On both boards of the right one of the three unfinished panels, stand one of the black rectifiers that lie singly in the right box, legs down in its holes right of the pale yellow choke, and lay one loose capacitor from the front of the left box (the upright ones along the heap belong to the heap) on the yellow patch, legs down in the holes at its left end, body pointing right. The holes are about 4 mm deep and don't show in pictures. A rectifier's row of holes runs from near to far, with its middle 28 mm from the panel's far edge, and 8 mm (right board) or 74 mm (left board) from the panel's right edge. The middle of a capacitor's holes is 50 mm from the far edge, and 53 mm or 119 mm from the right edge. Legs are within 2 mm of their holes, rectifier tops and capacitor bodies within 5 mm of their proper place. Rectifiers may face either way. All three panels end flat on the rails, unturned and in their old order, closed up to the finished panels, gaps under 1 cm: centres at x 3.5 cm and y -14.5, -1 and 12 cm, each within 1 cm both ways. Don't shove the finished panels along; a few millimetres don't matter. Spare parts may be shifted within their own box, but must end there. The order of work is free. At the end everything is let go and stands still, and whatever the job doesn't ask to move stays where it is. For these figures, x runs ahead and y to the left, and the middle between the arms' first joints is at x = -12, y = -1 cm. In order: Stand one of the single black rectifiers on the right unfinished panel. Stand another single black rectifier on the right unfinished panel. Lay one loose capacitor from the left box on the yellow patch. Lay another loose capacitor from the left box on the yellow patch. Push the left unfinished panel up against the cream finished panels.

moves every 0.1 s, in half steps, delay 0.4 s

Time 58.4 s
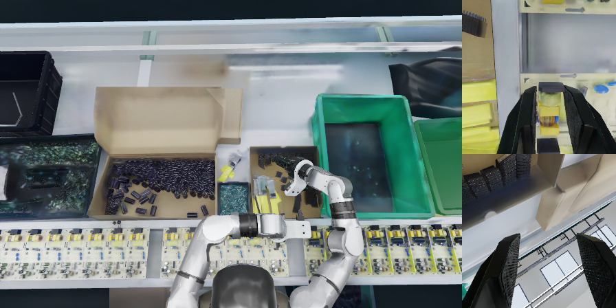C567 R542716340450562560417446487045e575686271 L545735282528596502503501400021e494679277

L518472497506498505490
L506498498
L497512502496498498490
L496514505
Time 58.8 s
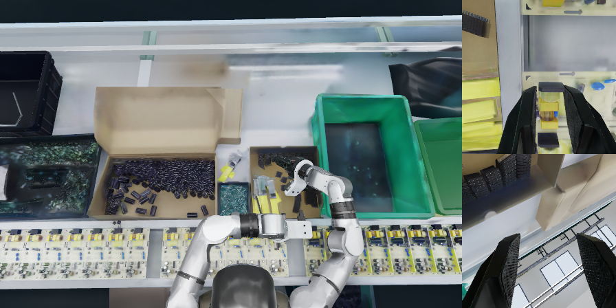C567 R542716340450562560417446487045e575686271 L547731282525596506502506400021e496677276

L498510504
L499504506
L501500504
L501500504
